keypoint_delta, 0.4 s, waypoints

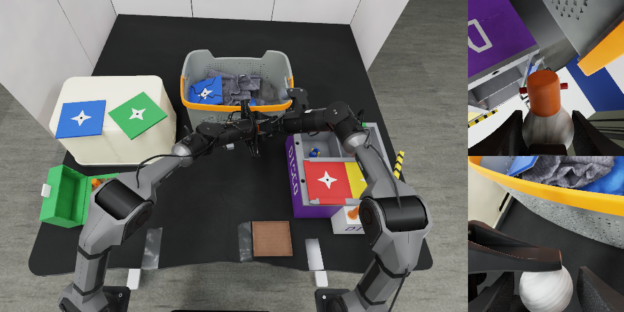R 117 647 476, -65 66 39, 75 46 47, 49. L 115 647 475, 80 39 46, -20 -55 81, 37. Camera 857, 2 87 50, 100 -2 0

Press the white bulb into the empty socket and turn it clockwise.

R501499500515507510484489491 L500499498503506491499494509
